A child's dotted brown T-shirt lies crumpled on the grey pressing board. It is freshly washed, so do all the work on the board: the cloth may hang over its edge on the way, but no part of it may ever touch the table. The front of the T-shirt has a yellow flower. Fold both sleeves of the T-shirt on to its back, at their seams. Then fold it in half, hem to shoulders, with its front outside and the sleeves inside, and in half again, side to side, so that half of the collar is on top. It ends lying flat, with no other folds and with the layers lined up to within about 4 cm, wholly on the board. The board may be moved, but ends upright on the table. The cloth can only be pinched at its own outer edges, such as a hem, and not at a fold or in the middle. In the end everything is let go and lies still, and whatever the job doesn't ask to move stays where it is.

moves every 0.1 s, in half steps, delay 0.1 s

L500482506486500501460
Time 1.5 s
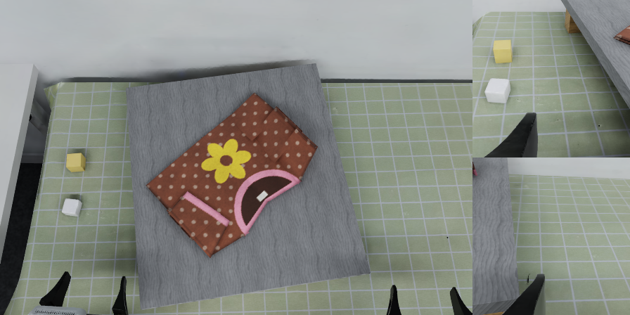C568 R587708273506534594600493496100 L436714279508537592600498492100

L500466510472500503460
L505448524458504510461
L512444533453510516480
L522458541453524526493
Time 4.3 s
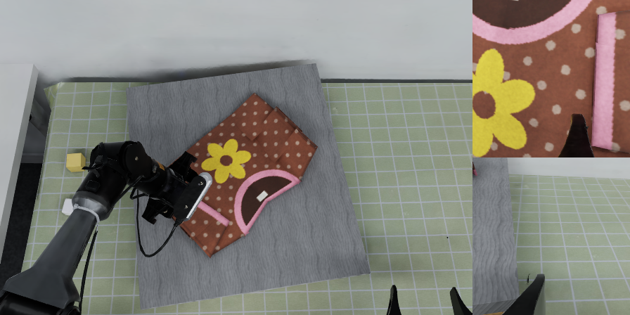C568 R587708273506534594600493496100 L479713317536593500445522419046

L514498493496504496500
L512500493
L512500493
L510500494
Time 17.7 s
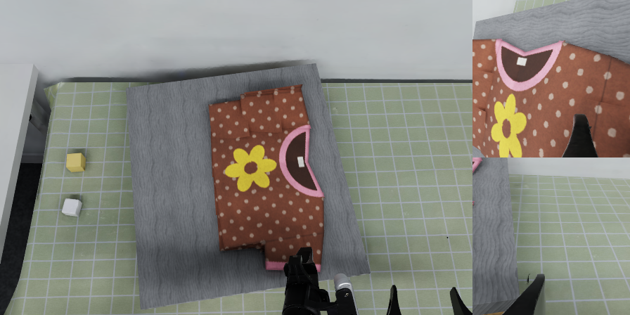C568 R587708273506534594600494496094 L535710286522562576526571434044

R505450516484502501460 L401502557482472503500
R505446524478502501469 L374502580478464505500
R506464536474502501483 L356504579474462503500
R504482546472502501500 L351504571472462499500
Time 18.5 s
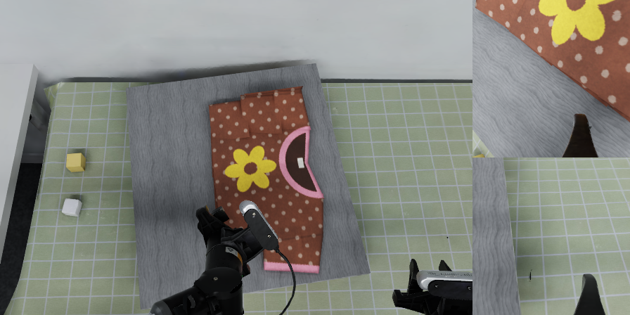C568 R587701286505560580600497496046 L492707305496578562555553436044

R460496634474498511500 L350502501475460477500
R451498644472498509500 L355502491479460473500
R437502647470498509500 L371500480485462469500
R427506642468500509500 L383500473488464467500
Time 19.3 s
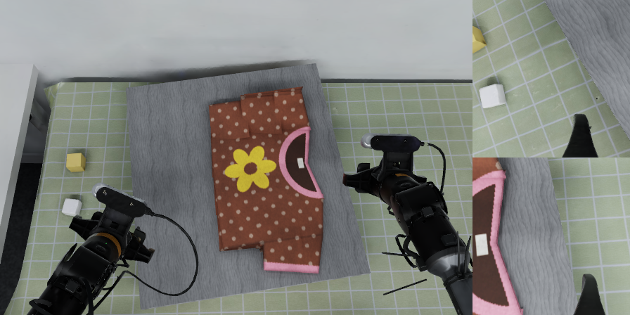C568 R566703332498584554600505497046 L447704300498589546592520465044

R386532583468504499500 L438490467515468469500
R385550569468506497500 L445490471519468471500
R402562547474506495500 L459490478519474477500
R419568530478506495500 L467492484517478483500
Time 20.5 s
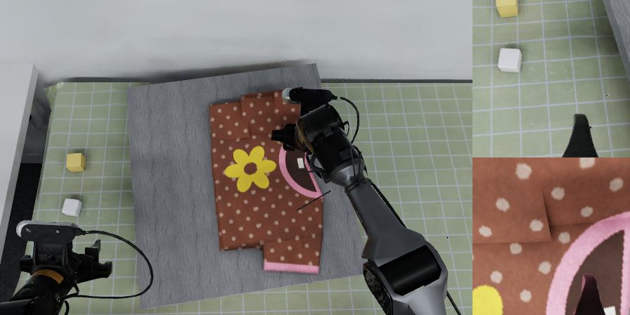C568 R538716351501595532600501493046 L434701292505581558600500492044

hold
hold
hold
hold
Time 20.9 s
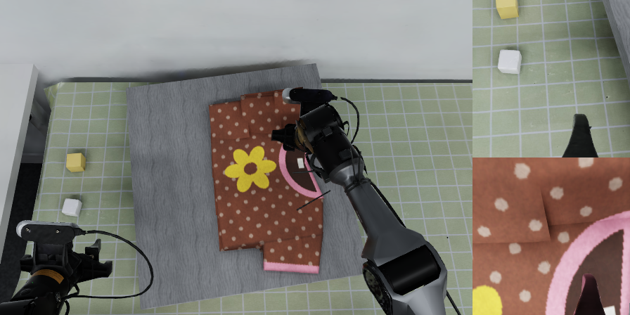C568 R538716351501595531600501493046 L434701292505581558600500493044

R504504502500502500500
R506510504500506500500
R508514504500508500500
R510516504500510498500
R512518505500510498500
R510516506500508498500
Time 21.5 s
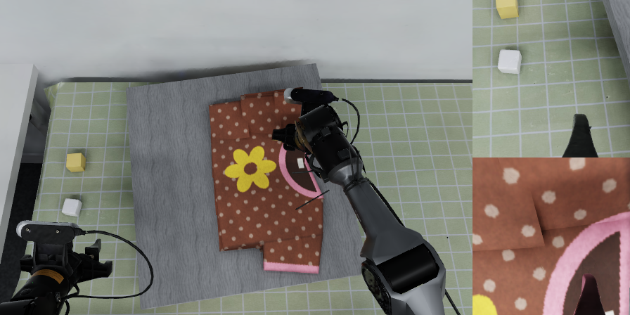C568 R539718351503595531599500488046 L434701292505581558600500493044

R508516504
R510516504
R510518504
R508516506
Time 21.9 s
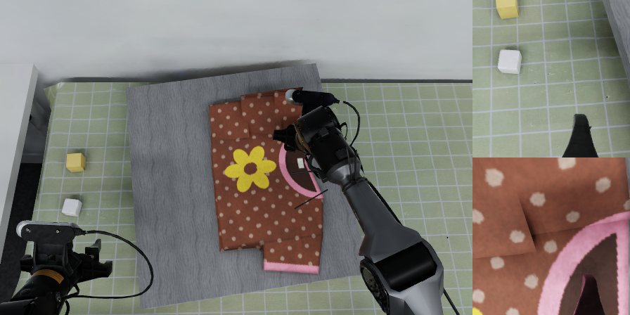C568 R540720351505595530599499486046 L434701292505581558600500493044

R504516506
R502516506
R502518506
R502518504
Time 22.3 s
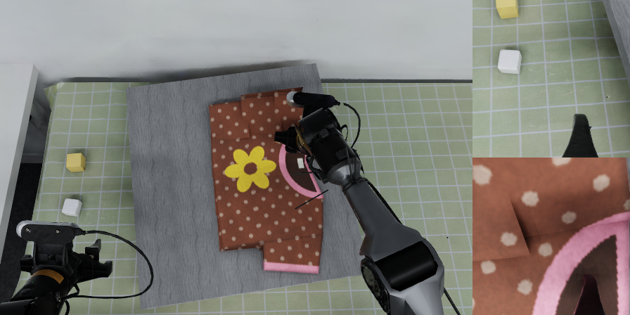C568 R541722351505595530599499486046 L434701292505581558600500493044

R502520504
R502520504
R502520504
R502522504
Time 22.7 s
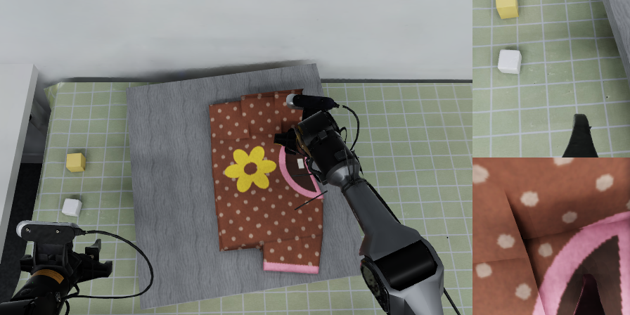C568 R541724351505595530599499485046 L434701292505581558600500493044

R502522504
R500500500
hold
hold
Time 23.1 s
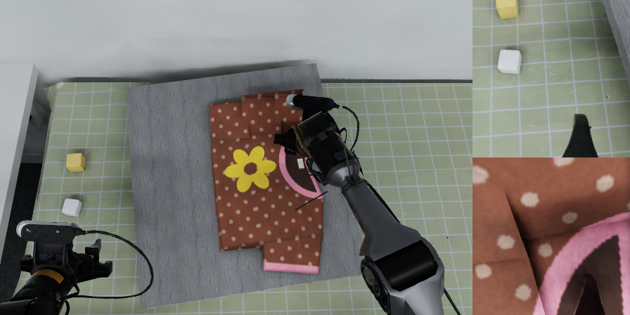C568 R541724351505595531599500485046 L434701292505581558600500493044

hold
R500498502500500500495
R500492506500500500495
R500494506500500500483
R502496502500500500485
R502498500498500500493
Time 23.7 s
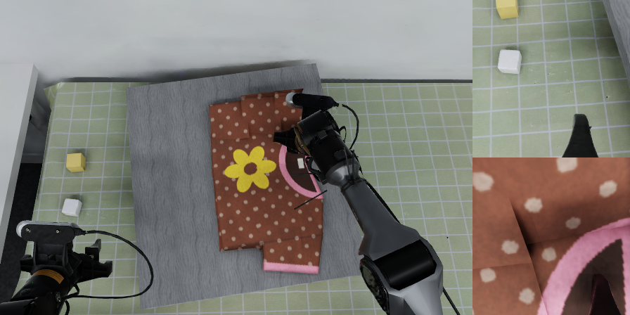C568 R540724352505595531599500485031 L434701292505581558600500493044

hold
hold
hold
R502500500500500500492
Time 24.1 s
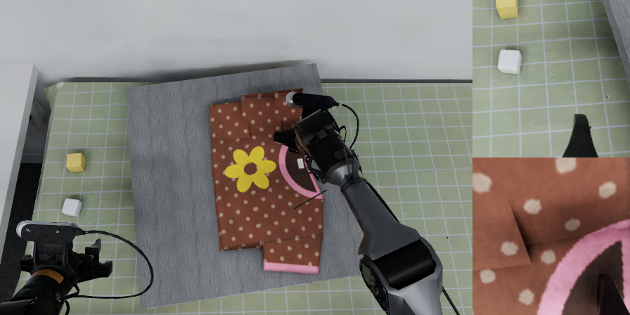C568 R541724352505595531599500485028 L434701292505581558600500493044

R500500500500498500492
hold
hold
hold
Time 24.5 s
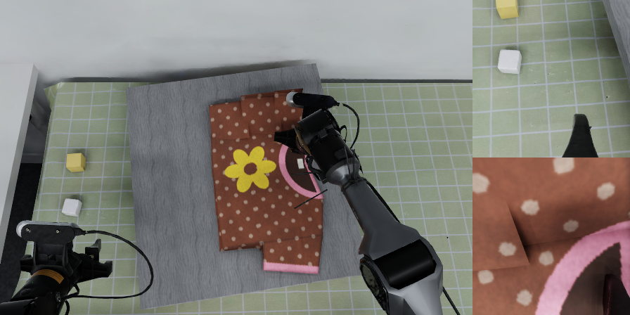C568 R541724352505595531599499485020 L434701292505581558600500493044

hold
R500500500500500502487
R500500500500500502487
R500500500500500502495
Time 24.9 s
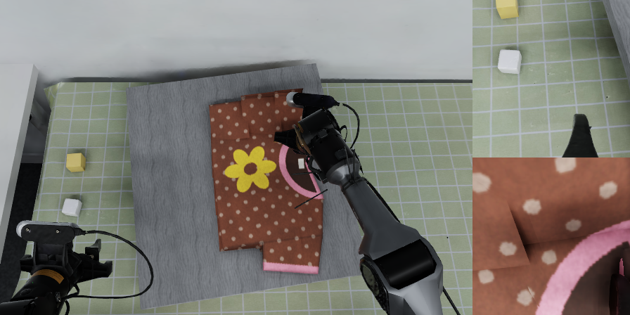C568 R541724352505595531599499485013 L434701292505581558600500493044

hold
hold
hold
R498498502502500500488
hold
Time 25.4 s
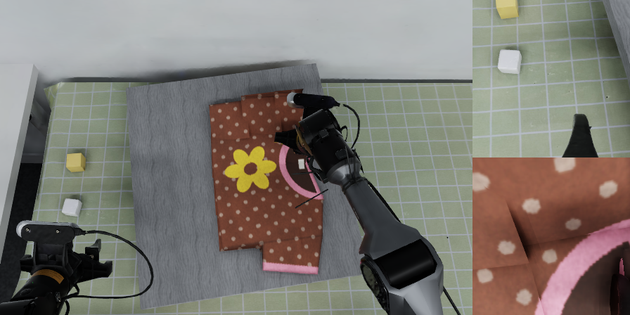C568 R541724352505595530599500485012 L434701292505581558600500493044

hold
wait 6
R498496500500488496490
R494492502502478492490
R488488505501460486490
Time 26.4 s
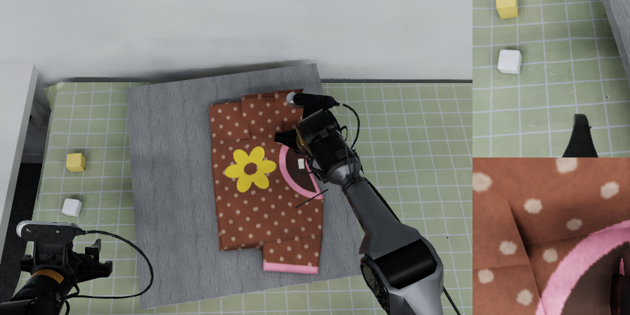C568 R541724352505595531599499487012 L434701292505581558600500493044

R486484505503448482490
R480480507505440482490
R478478509505438482490
R476480509505438480490
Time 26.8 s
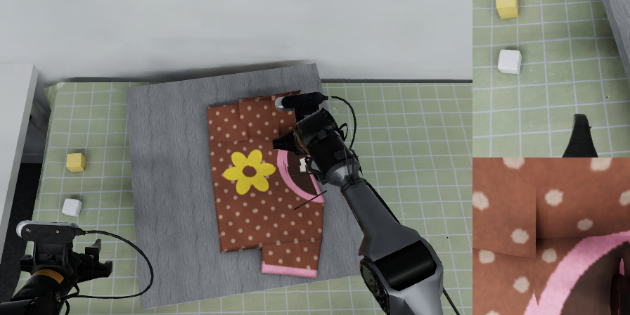C568 R539722353504594532599491514012 L434701292505581558600500493044

R472482509505438480490
R457482518509436480490
R443484527511436481490
R429490533513438481490
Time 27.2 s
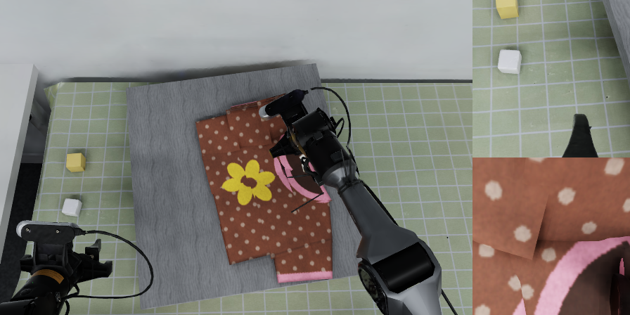C568 R534719354501593536587481546012 L434701292505581558600500493044

R423502534515438479490
R419506530517440479490
R417506526521440481490
R417502524523442483490
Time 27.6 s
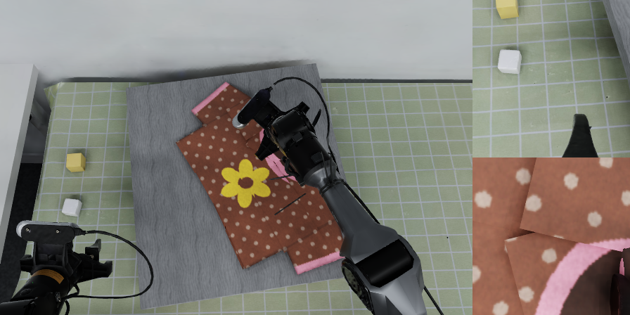C568 R522719359497590543565469570012 L434701292505581558600500493044

R417500520525442483490
R417500516527442485490
R414500512527440487490
R414504506526442489490
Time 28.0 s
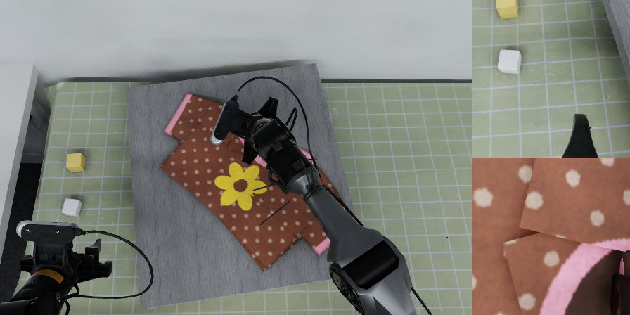C568 R509719361488584553537455581012 L434701292505581558600500493044

R412508500524444491490
R405510490520448493490
R399510483516450495490
R405510480510460498490
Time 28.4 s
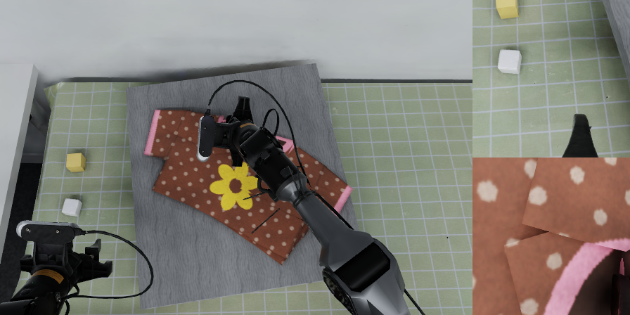C568 R496719361476578558509442581012 L434701292505581558600499493044

R413504482508466500490
R443500489504480502490
R470500495502490500490
R488502499
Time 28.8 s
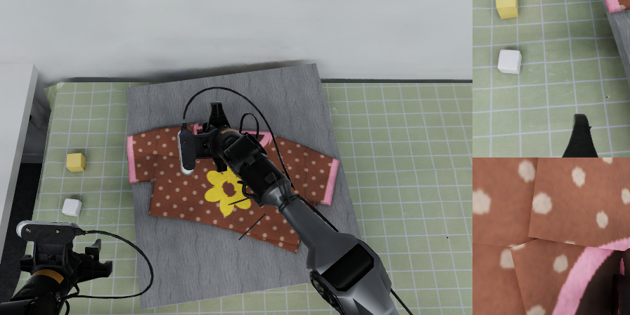C568 R485720359466576556494439579012 L434701292505581558600499493044

R494504498
R496508496
R496508496
R496506498
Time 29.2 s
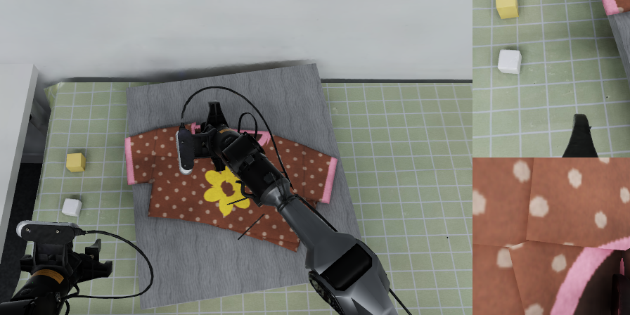C568 R484719359466575556494438579012 L434701292505581558600499493044

R496504498
hold
hold
hold
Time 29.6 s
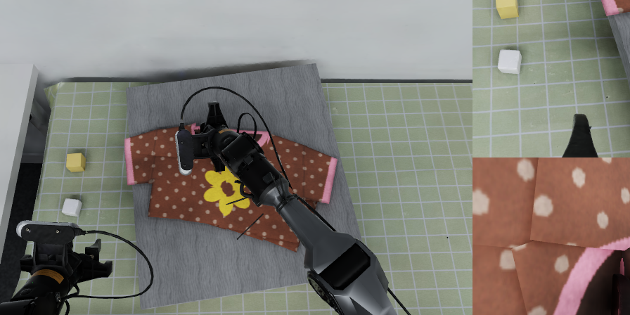C568 R484720359466576556493439579012 L434701292505581558600499493044

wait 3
R520502505496498500490
R539502510492496500490
R565504517486494501490
R591500528482494501490
R599494529480496501490
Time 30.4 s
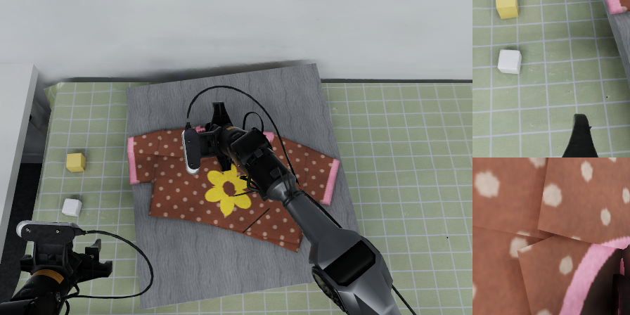C568 R488722360464579550491444582012 L434701292505581558600499493044

R597490525480496501490
R564478509484510507490
R536474492486524509490
R509460474489540515490
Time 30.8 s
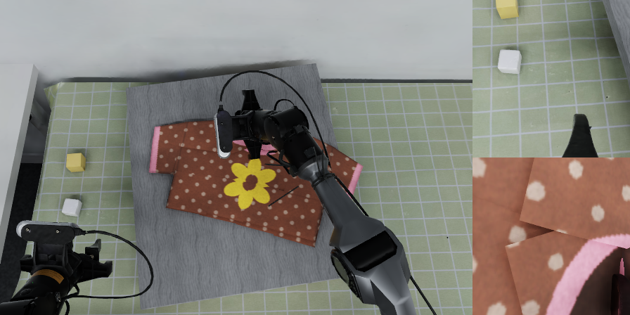C568 R502721363462583542494453588012 L434701292505581558600499493044

R486444459491548516490
R483418447497540520490
R485398443503532524490
R493386436511518522490
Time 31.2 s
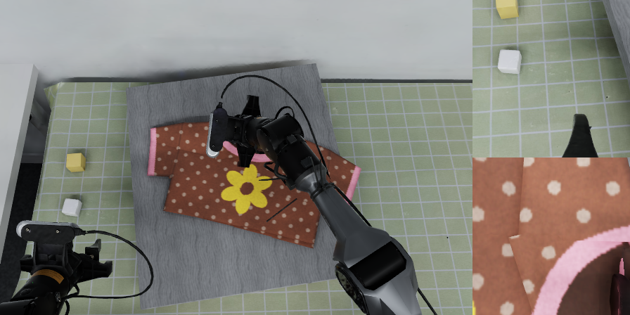C568 R500713355466583544516459590012 L434701292505581558600499493044

R495380432517510517490
R494388420521500511490
R492396410520496507490
R489420398516492505490
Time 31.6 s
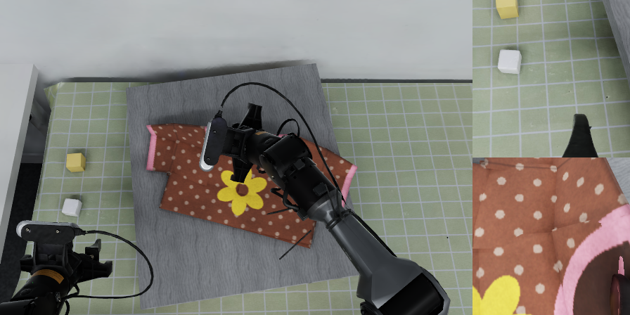C568 R498695342461577551523455586012 L434701292505581558600499493044

R489440390512490503490
R491476386510488502490
R491502384508488502490
R491538394508490500490
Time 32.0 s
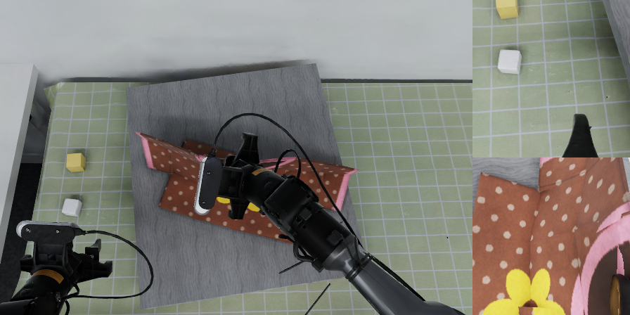C568 R495687322457574551517451585012 L434701292505581558600499493044

R490562406508490500490
R492580420506490500490
R493592430506490500490
R493582444504492500490
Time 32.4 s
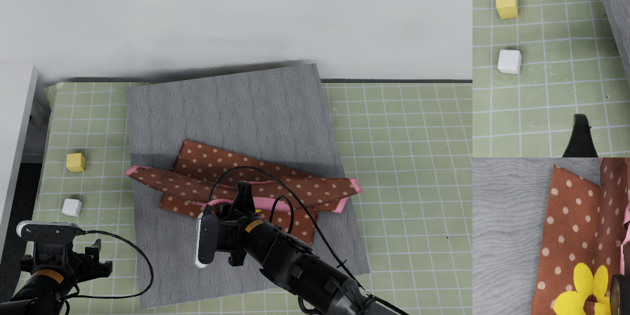C568 R494699306456575550510449585012 L434701292505581558600499493044

R494572454502492500490
R495542474
R498520490
R500508498
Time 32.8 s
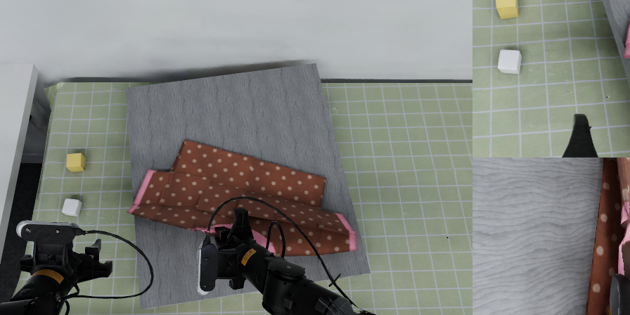C568 R493709299455574550506447585012 L434701292505581558600499493044

R500506500
R502506500
R502506500
R502506500
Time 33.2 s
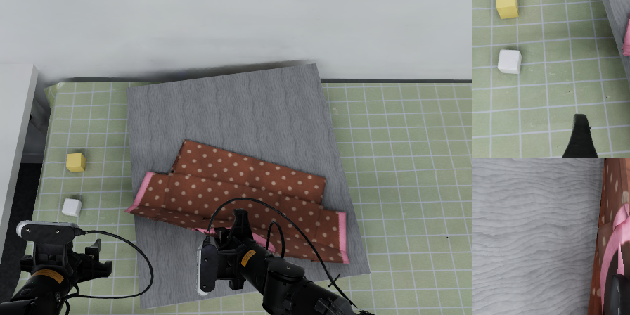C568 R493709299454574549506447585012 L434701292505581558600499493044

hold
hold
hold
hold
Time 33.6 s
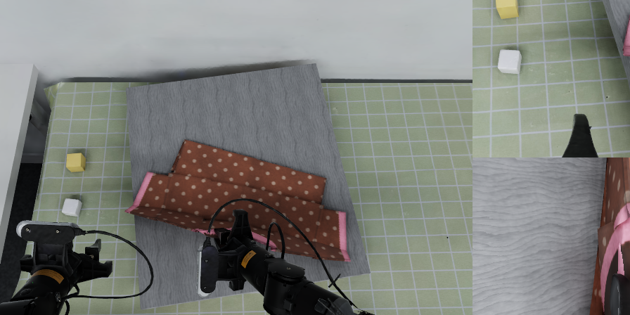C568 R493710298454574549506447585012 L434701292505581558600499493044

hold
hold
hold
hold
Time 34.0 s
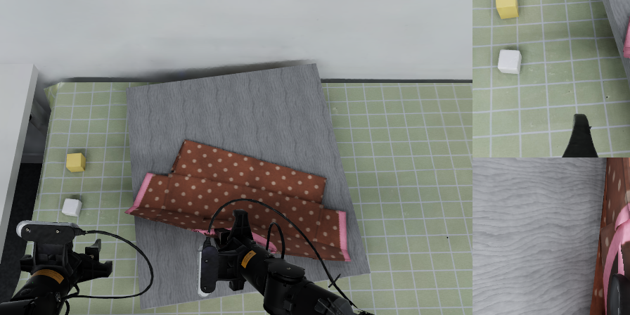C568 R493710298454574549506447585012 L434701292505581558600499493044

hold
hold
hold
hold
